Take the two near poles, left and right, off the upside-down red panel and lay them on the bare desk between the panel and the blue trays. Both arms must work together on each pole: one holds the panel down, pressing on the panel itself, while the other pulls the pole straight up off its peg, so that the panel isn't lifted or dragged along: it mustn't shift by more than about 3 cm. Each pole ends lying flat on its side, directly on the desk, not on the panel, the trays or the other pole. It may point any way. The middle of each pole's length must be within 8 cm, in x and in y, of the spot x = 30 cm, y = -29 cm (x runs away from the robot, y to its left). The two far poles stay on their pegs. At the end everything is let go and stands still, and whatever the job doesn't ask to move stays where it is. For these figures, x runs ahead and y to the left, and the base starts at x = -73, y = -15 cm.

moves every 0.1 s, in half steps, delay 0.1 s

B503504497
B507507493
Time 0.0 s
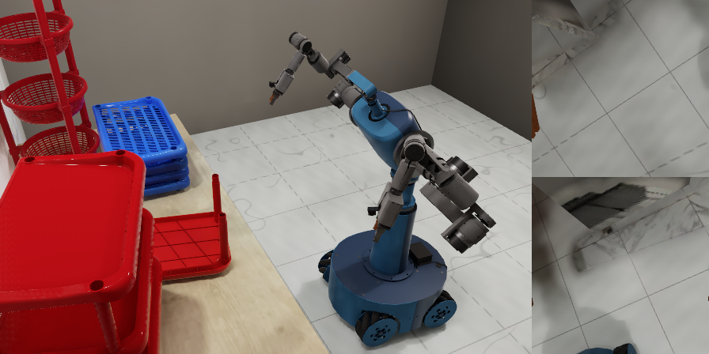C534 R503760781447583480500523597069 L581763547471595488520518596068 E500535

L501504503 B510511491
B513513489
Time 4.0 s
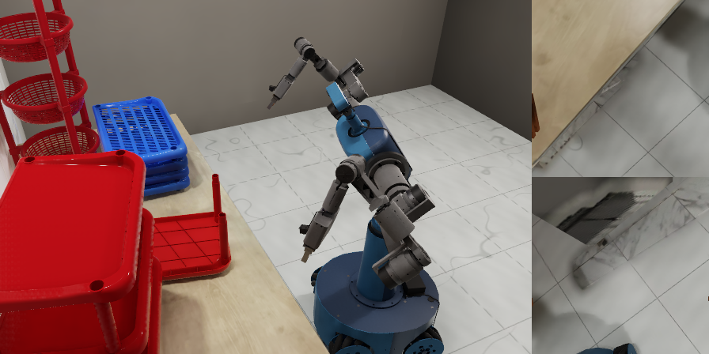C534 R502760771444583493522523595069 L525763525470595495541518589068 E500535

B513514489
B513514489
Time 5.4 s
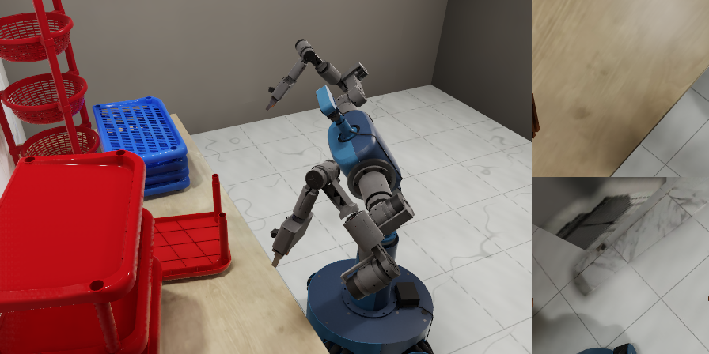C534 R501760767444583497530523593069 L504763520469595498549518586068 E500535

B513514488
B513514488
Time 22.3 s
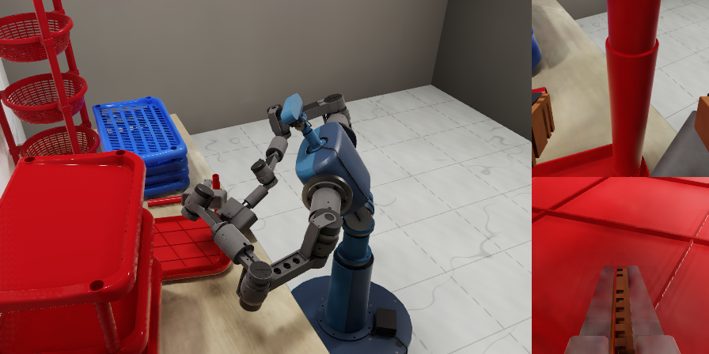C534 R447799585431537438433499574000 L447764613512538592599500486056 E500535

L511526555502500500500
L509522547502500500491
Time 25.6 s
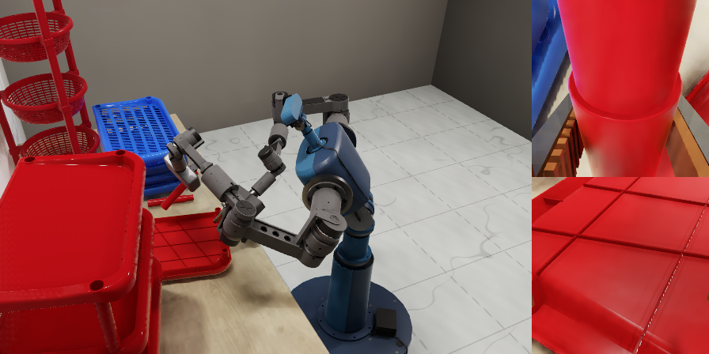C534 R454787587431544443437500577068 L422766625498583556565544438028 E500535

L478556512472522536490
L482560510472522536490
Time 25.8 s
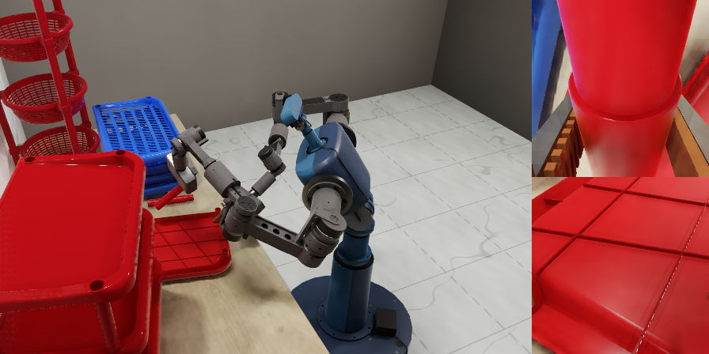C534 R454787587431544443437500577068 L419771626491587548554545429028 E500535

L484562511474522536490
L484564511475522538490
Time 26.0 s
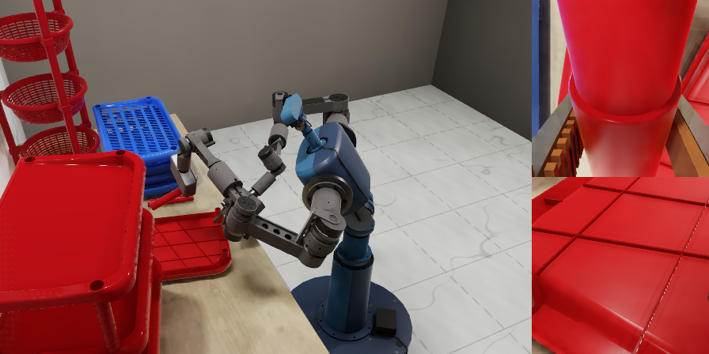C534 R454787587431544443437500577068 L416779627480590538539543418028 E500535

L484564511475522538490
L486570523479516529490
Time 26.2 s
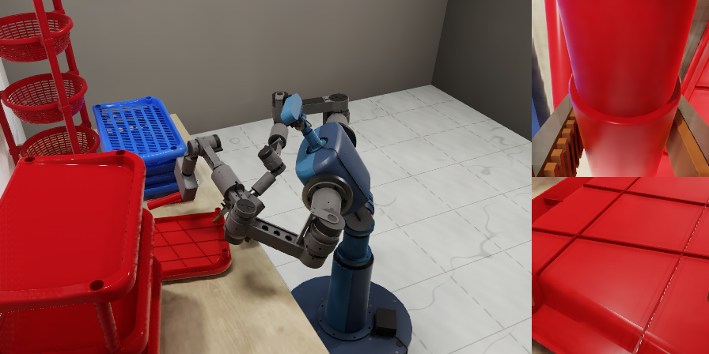C534 R454787587431544443437500577068 L415785628473590533529540413028 E500535

L490578534484512521490
L500570533490508512490
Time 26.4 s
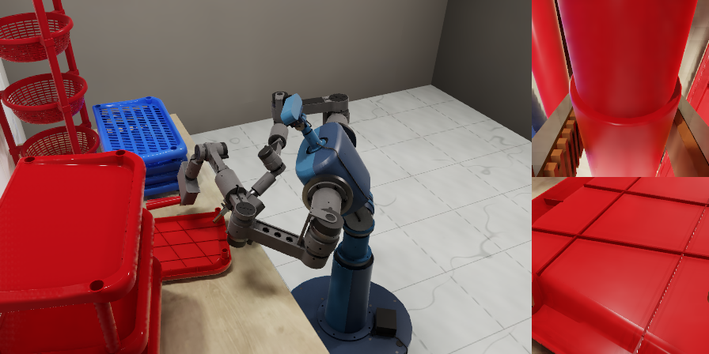C534 R454787587431544443437500577068 L414792631465590528521536409028 E500535

L505556524497504505490
L503540514
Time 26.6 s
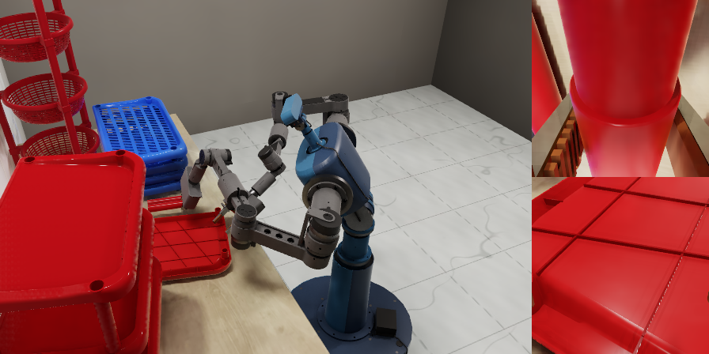C534 R454787587431544443437500577068 L414799634463589526517534408028 E500535

L499530506
L498514502
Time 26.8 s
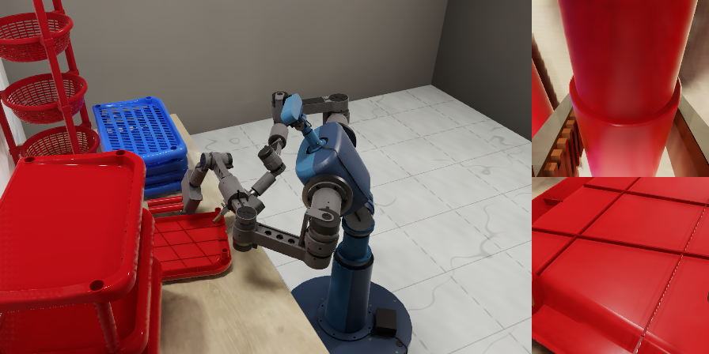C534 R454787587431544443437500577068 L414803635463589526517535408028 E500535

L500504502
hold
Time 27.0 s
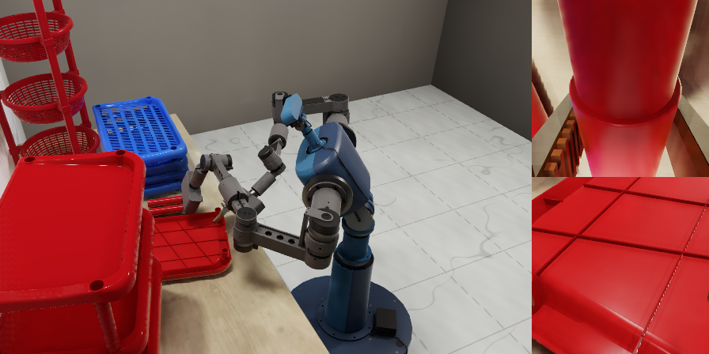C534 R454787587431544443437500577068 L414804635463589526517534408028 E500535

hold
L500500500500500500514
L500500500500500500509
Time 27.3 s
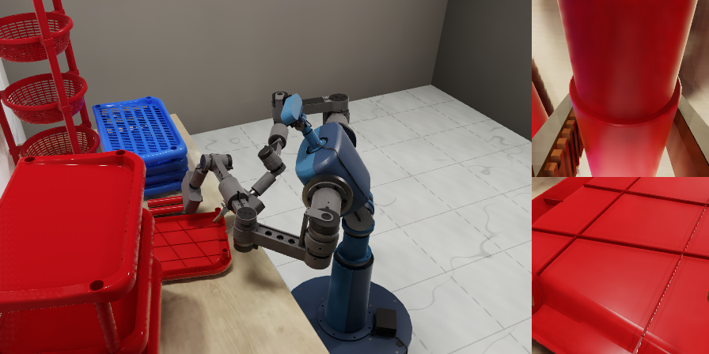C534 R454787587431544443437500577068 L414804635463589526517534408029 E500535

L500500500500500500506
hold
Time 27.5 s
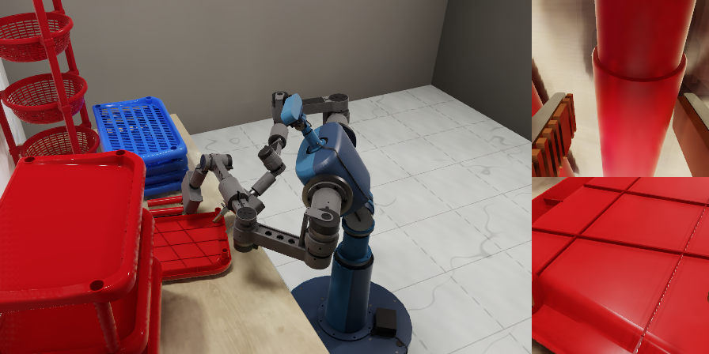C534 R454787587431544443437500577068 L414804635463589526517534408037 E500535

hold
hold
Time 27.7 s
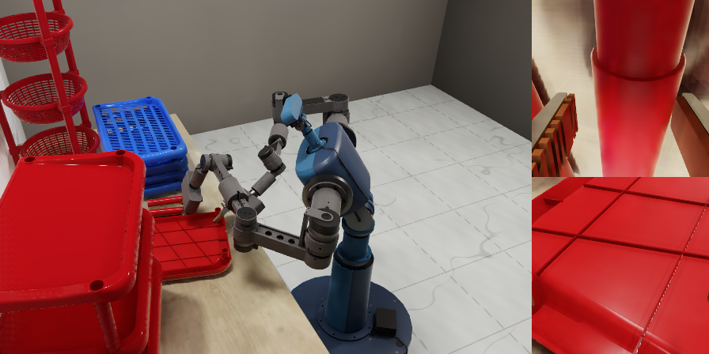C534 R454787587431544443437500577068 L414804635463589526517534408037 E500535

hold
L500482492
L501462484
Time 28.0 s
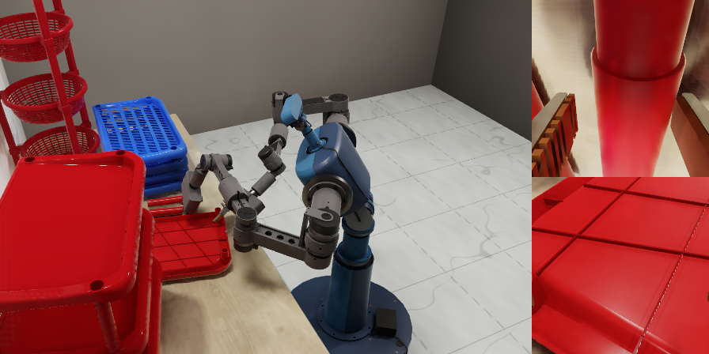C534 R454787587431544443437500577068 L414803635463589526517535408037 E500535

L505436473500500500506
L510420466500500500506
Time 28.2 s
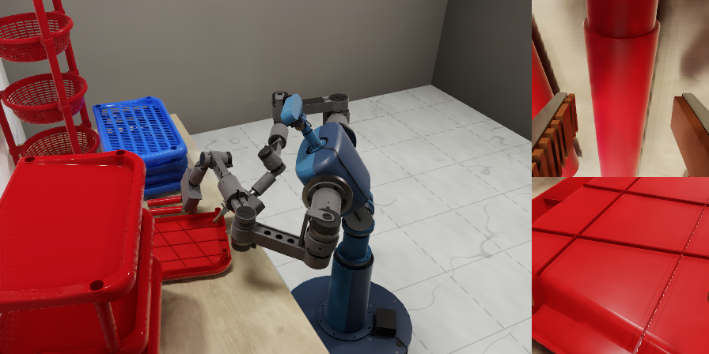C534 R454787587431544443437500577068 L414798633463589526517535408039 E500535

L513410461500500500512
L516406458500500500511
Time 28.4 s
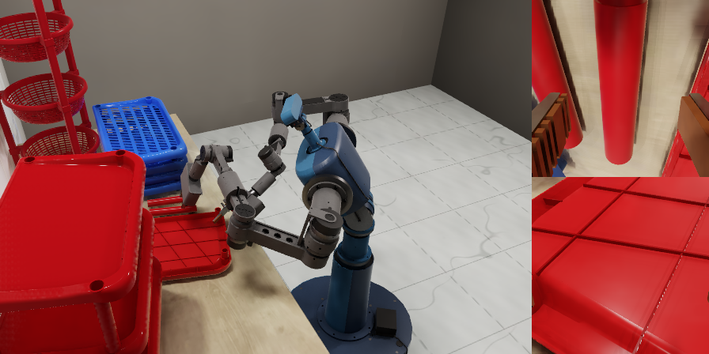C534 R454787587431544443437500577068 L415789629463589526517535408046 E500535

L517410460500500500513
L517414462500500500510
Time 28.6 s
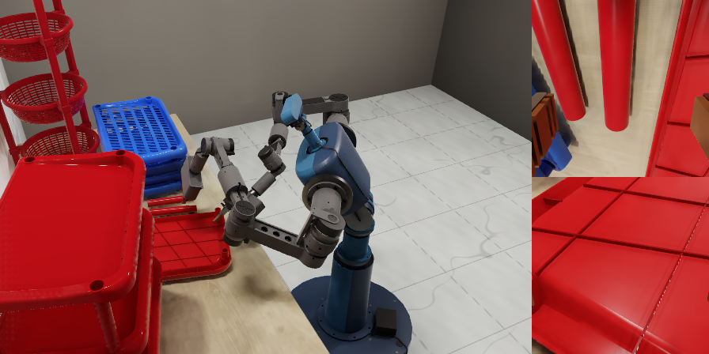C534 R454787587431544443437500577068 L418777624463589527517535408060 E500535

L513432471500500500507
L508450478500500500505
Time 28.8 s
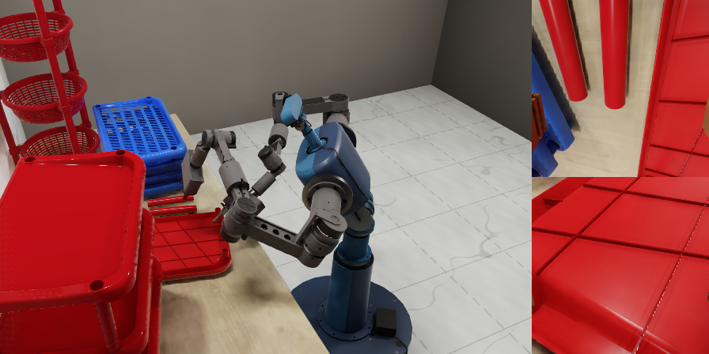C534 R454787587431544443437500577068 L419769621463589527517535408065 E500535

L506476489
L502494498
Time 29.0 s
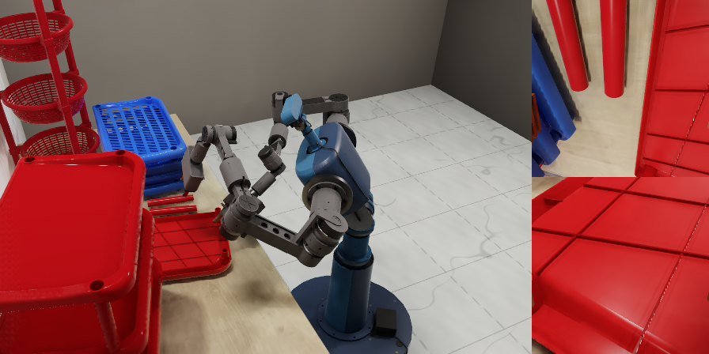C534 R454787587431544443437500577068 L420767619463589527517535408067 E500535

hold
hold
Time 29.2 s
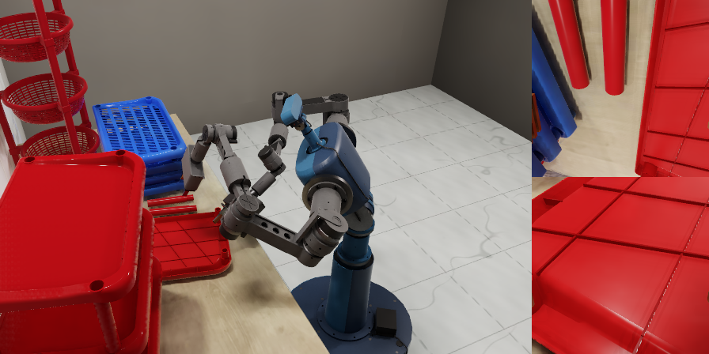C534 R454787587431544443437500577068 L420766619463589527517535408067 E500535

hold
hold
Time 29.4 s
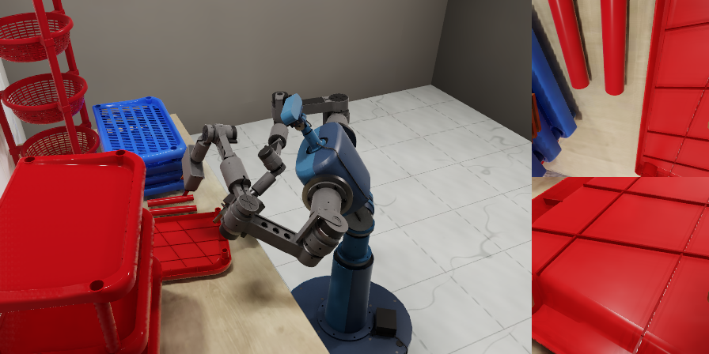C534 R454787587431544443437500577068 L420766619463589527517535408067 E500535

hold
hold
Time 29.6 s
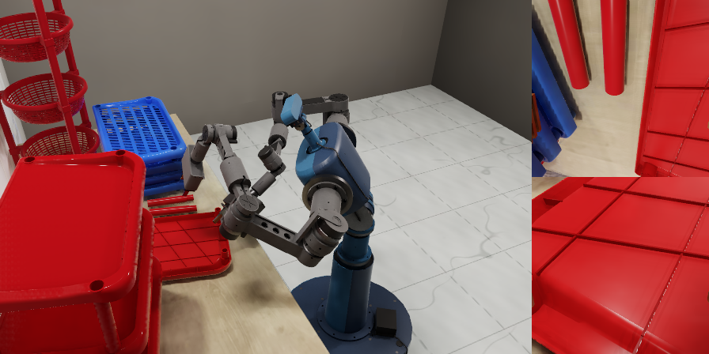C534 R454787587431544443437500577068 L420766619463589527517535408067 E500535

hold
hold
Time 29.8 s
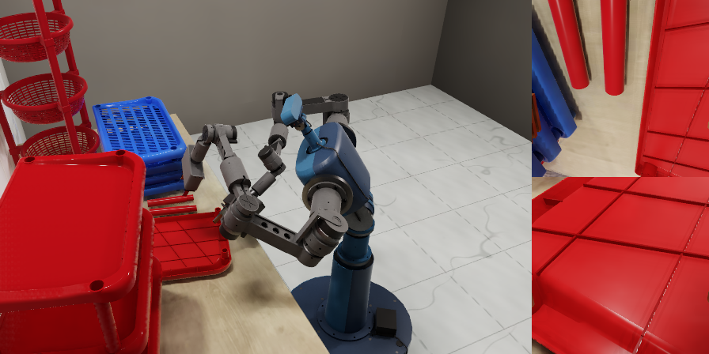C534 R454787587431544443437500577068 L420766619463589527517535408067 E500535

hold
hold
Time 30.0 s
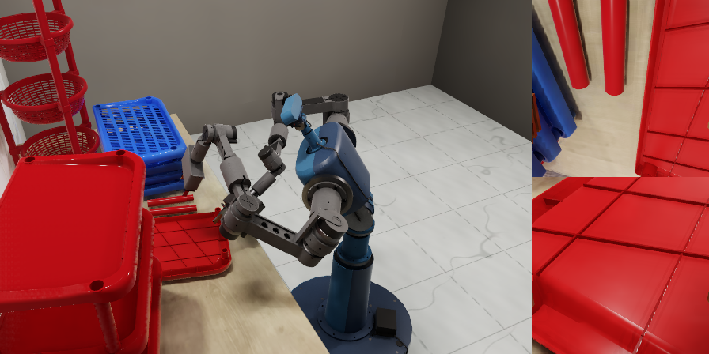C534 R454787587431544443437500577068 L420766619463589527517535408067 E500535

hold
hold
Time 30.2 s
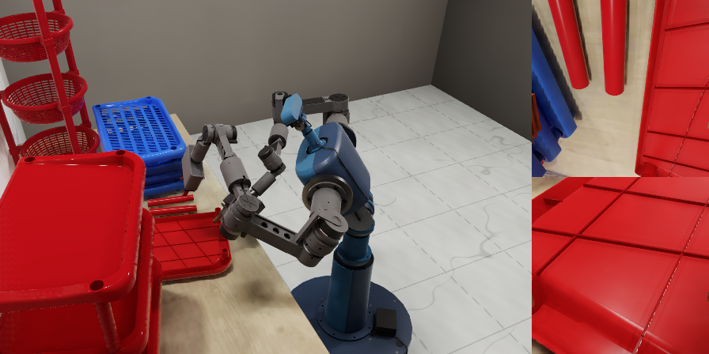C534 R454787587431544443437500577068 L420766619463589527517535408067 E500535

done
